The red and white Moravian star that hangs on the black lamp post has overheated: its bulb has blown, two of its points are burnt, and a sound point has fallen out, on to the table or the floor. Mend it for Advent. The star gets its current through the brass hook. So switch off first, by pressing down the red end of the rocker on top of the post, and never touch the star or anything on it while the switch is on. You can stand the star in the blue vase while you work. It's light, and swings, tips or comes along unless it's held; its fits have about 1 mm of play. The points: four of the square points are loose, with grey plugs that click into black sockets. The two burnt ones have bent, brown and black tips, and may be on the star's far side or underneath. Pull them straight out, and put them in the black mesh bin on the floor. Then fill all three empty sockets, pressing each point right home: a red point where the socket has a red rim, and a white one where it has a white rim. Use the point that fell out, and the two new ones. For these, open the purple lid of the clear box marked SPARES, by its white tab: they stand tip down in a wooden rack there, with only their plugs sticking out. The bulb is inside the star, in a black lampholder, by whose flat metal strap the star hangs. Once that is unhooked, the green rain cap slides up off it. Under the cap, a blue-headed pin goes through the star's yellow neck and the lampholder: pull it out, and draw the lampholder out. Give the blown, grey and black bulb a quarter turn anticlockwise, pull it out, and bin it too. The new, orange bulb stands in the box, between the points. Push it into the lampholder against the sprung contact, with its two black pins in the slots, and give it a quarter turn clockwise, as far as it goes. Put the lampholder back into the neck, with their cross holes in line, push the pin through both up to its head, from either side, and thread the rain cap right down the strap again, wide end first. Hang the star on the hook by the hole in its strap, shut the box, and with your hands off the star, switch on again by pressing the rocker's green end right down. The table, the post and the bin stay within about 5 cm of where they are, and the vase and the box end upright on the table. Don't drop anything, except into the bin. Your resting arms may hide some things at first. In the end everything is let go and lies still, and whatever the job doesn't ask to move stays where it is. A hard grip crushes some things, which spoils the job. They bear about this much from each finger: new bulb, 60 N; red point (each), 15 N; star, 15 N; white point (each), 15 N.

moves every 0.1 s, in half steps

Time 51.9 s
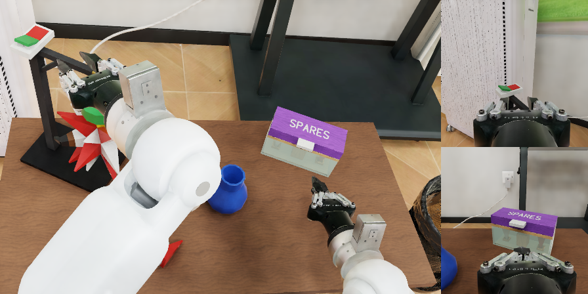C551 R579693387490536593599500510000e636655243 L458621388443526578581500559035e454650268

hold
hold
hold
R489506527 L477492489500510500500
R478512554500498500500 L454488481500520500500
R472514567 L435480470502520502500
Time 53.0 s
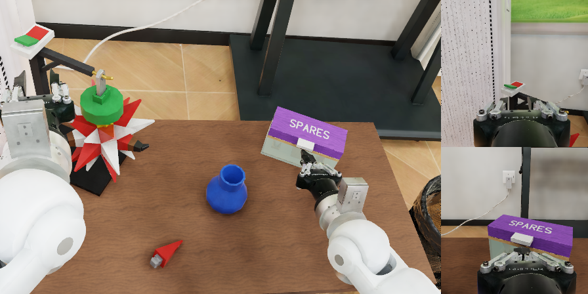C551 R575694405490536593599500511000e632660260 L449623380479524595598498522035e422617230

R501464508 L490538465498534504500
R503452512 L490542465498534504500
R506444519 L488540466498532502500
R509440527 L490544467498530502500
R510442533 L494542469500530502500
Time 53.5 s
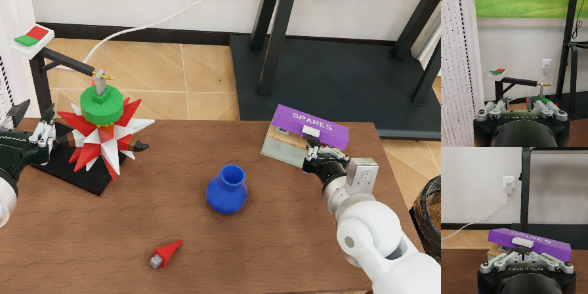C551 R576683409489537592599500511000e633659264 L452632372511524596599500489035e423604211

R513450542 L505550472500532502500
R515454548e515492548 L515556474500532502500
R515468546e517490546 L530560481498526500500
R515476542 L542560487498520500500
R510486537 L550554490498518500500
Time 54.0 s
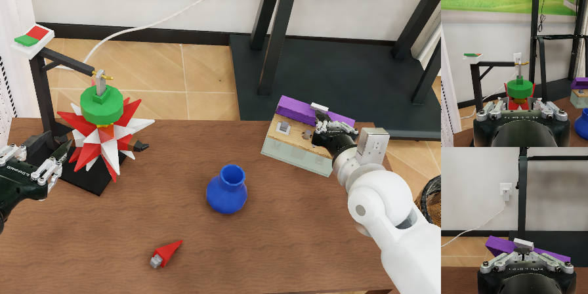C551 R579675419489536593599500511000e635658274 L461644368534524591594500465035e422601210

R513490544 L529534495498510500500
R518494552 L508514499
R520502553e513488544
R519506548e513486542
R511506527
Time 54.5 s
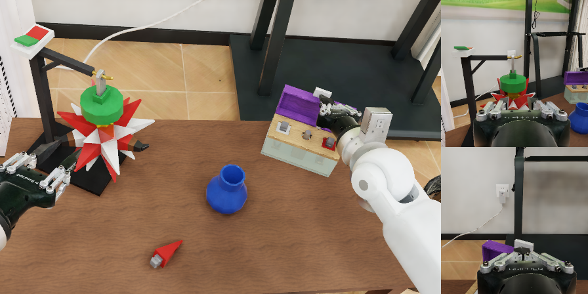C551 R582675430490536593599500511000e636656283 L463647367536525590593500462035e421600212

R503502510
R492492481
R488486466
R486484462
R493492477
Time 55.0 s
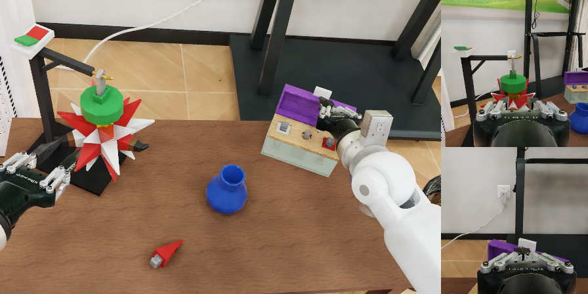C551 R581673426490536593599500511000e636657281 L463647367536525590593500462035e421600212

R494492481e521492492
R496492479e523490495
R492490479
R492492483
R494496483
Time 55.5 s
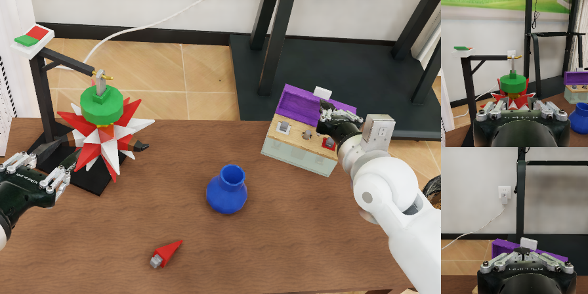C551 R580671422490536593599500511000e639655279 L463647367536525590593500462035e421600212

R494496483e519492496
R494496483e522490499
R493494489
R495492495
R498496498
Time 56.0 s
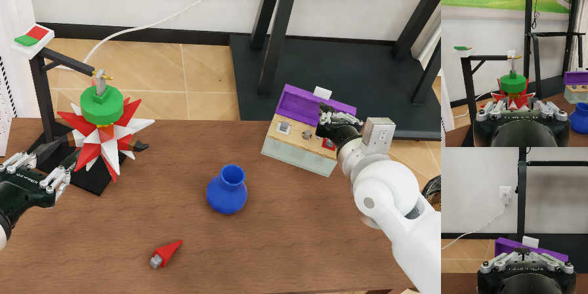C551 R579670420490536593599500511000e643654278 L463647367536525590593500462035e420600213

hold
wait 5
R515492476500490500536 L507488527
R528484449500482500536 L514476552
R543476439502482498529 L518468567
R525484461502490500511 L511484542
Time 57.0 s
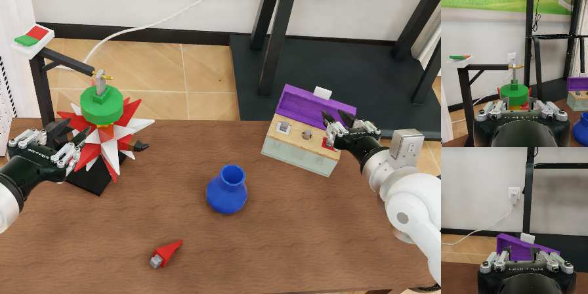C551 R584667411480536591598500521035e655647271 L466643377537524590593500462035e416599223

R525484461500490500500e564452473 L511486540
R526480447500484500500e579434465 L512486550
R539476440502480496500 L517474562
R525488461500488498500 L509484541
R525488459500488498500 L510490535
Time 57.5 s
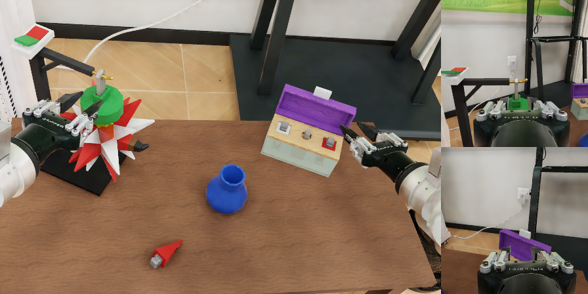C551 R590663399468536588594501534036e670633263 L468639388537525590593500462035e414602233

R523482444500482500500 L512502536
R534482435500480498500 L515500542
R523490458500488498500 L509498529
R512496453498484498500 L509502527
R499494436500476500500 L512508532
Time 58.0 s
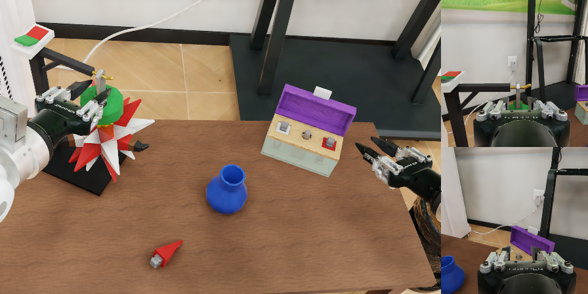C551 R594659386454535582587501548036e681616255 L471640396536525590593501462035e417612239

R506496434500476498500 L514510534
R489508436498476498500 L508504519
R473510438500474498500 L503502506
R468512446500476498500
R461516455498478500500 L500502500500500500465
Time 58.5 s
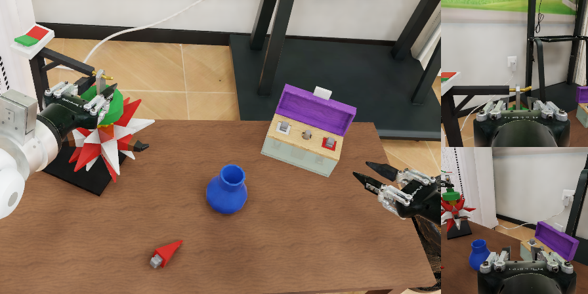C551 R590660372439536571576500565036e685604250 L473641399537524590593500462035e419617242

R451518458500476500500e501502512 L500500500500500500465
R448522460500478500500e500510516 L500500500500500500476
R467514476500486500500 L500500500500500500494
R470512480500488500500 L500500500500500500494
R472510483502488500500 L500500500500500500494
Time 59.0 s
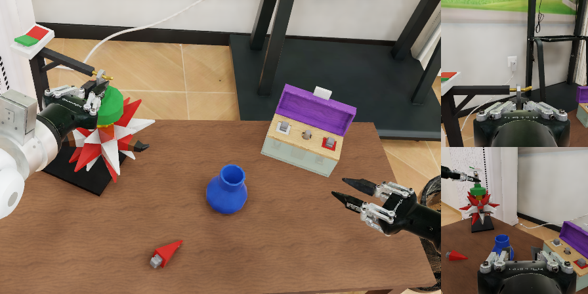C551 R579664363428536559563500577036e685605254 L472641399537524590593500462007e419617242

R474510481500490500500
R480508486500492500500
R481508488500492500500
R485506492500494500500
R489504495500496500500
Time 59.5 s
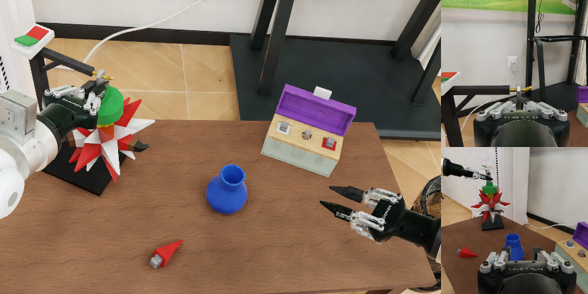C551 R574666360424536554558500581036e685606256 L472641399537524590593500462007e419617242

R489504493500496500500
R489506493500494500500
R489506493
R494504497
hold
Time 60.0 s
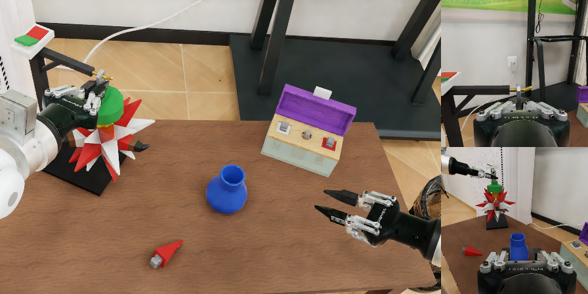C551 R572667358422536552556500583036e685607256 L472641399537524590593500462007e419617242

hold
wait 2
L502496498
L505490495
L513490491
L519490492
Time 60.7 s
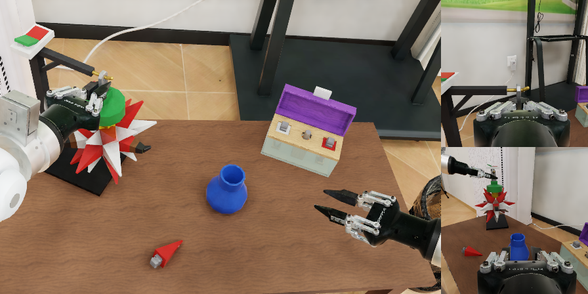C551 R572667358422536552556500583036e684608256 L474641398536525590593500462007e419616241

L523488493
L525488491
L527488491
L531488490
L540486487
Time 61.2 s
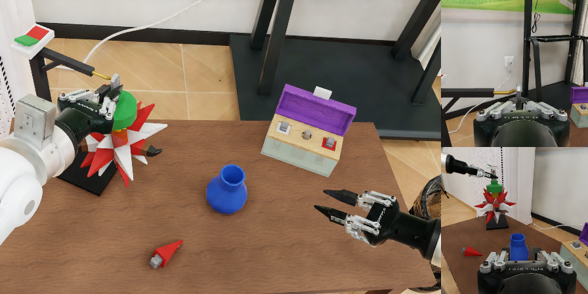C551 R572667358422536552556500583036e684608256 L479639396536525590593500463007e419617242

L548480483
L573458482502508498494
L588440486502514498494
L598420491502516500494
L599416493502516500494
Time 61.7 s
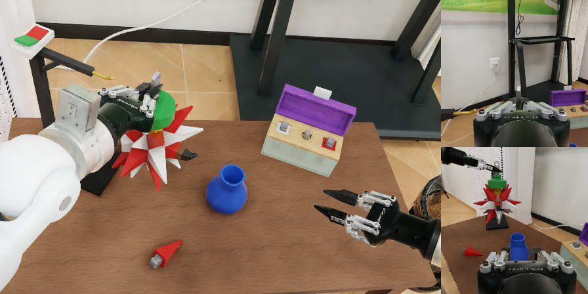C551 R572667358422536552556500583036e684608256 L498630392543528586589500455007e421621246

L591428495506516499494
L579446495506514499494
L571460494502512500494
L549466496502508498494e492484535
L551474496502508498494e490480535
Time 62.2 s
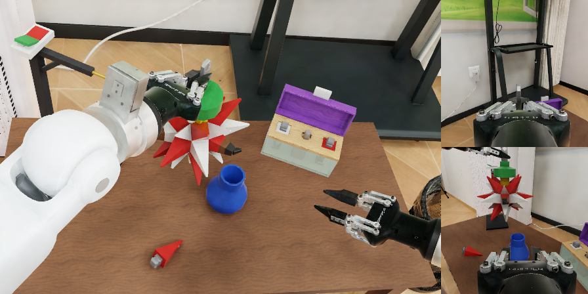C551 R572667358422536552556500583036e684608256 L516621391552526581584499446007e423624257

L559486495502510502494
L573484492502514500494
L553484496502510498494
L540488499502506498494e494482532
L536494498502506500494e488474531
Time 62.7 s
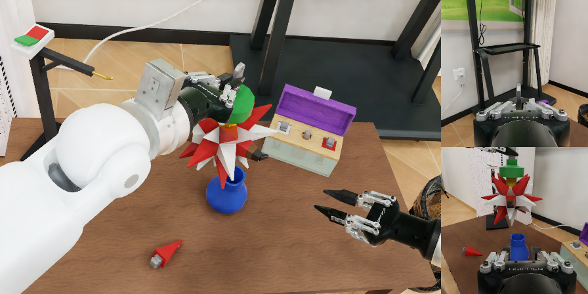C551 R572667358422536552556500583036e684608256 L529620389559527577580499439007e424624265

L534494498502506500494
L528494499502506500494
L524494499e495484522
L518492500e490476519
L516492500502502500494
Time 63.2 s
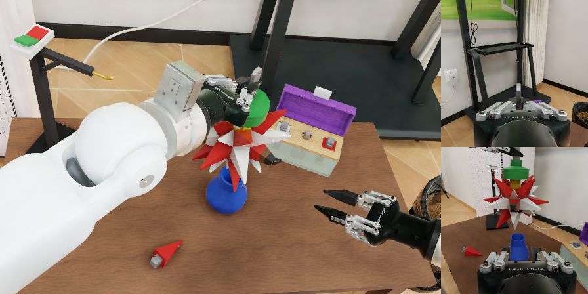C551 R572667358422536552556500583036e684608256 L535620389561527575577500437007e424621270

L516492500
L516492500502504498494
L514494502e492480515
L508492503e488474515
L502492502
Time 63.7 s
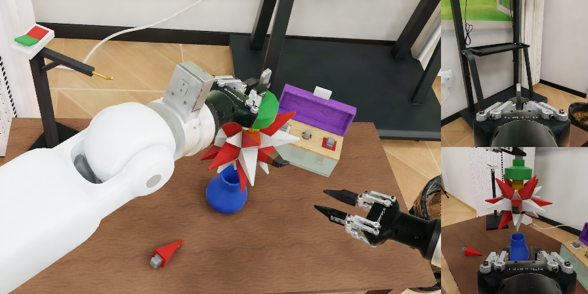C551 R572667358422536552556500583036e684608256 L539620388563527573576500435007e423618273

L500494502
L500492502
L498492502
L500494502
L500496500
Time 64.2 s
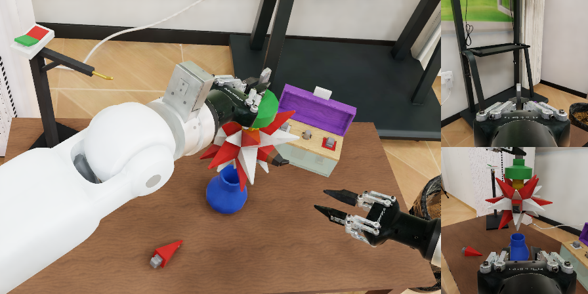C551 R572667358422536552556500583036e684608256 L539620389563526574576500435007e423618273

L500496500
hold
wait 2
L498518500
L496538500
L496562500
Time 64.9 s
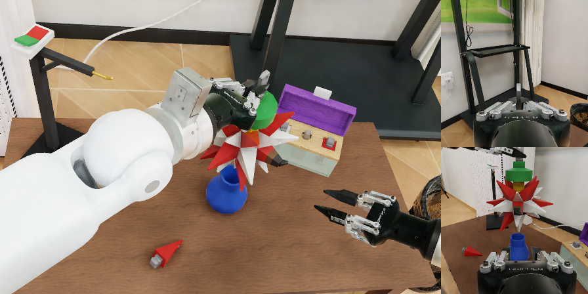C551 R572667358422536552556500583036e684608256 L538622389563525574576501435007e423618272

L496568500
L498564498
L498556498
L500546498
L500530498
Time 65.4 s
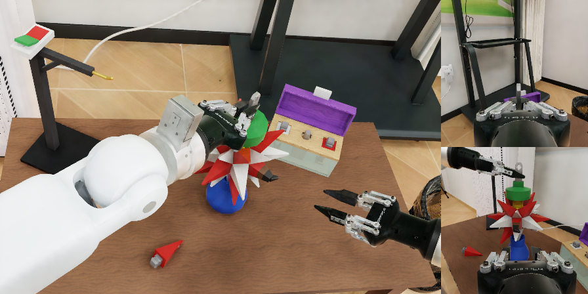C551 R572667358422536552556500583036e684608256 L538634389562525574576501435007e423620270

L502526496
L502524498
L502526498
L502522498
L502516496
